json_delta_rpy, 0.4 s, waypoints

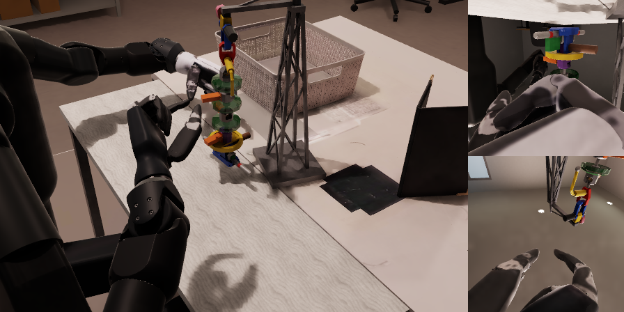R 319 -135 289, 88 30 37, -30 95 -6, 20, tips 6 97 169, 8 140 178, -12 101 122, -23 102 121, -37 101 123. L 494 161 117, -51 -86 1, 86 -51 0, 88, tips 29 84 164, 28 191 165, 30 111 106, 50 114 101, 65 118 97. Camera 47 -779 683, 39 72 -58, 88 -48 -1

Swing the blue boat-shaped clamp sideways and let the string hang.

{"right": {"position": {"x": -0.1, "y": 0.2, "z": -0.4}, "rotation": {"roll": 0.1, "pitch": 0.0, "yaw": -0.2}, "grip": 0.29, "thumb": {"thumb_x": 0.0, "thumb_y": 0.8, "thumb_z": -0.3}, "index": {"index_x": 0.1, "index_y": -1.0, "index_z": -0.2}, "middle": {"middle_x": 0.0, "middle_y": 0.0, "middle_z": -0.2}}, "left": {"position": {"x": -3.0, "y": 15.3, "z": 8.0}, "rotation": {"roll": -0.5, "pitch": 0.2, "yaw": 0.4}, "grip": 0.97, "thumb": {"thumb_x": 0.0, "thumb_y": 0.7, "thumb_z": 0.1}, "index": {"index_x": 0.0, "index_y": -0.1, "index_z": 0.0}, "middle": {"middle_x": 0.0, "middle_y": 0.0, "middle_z": -0.1}}}
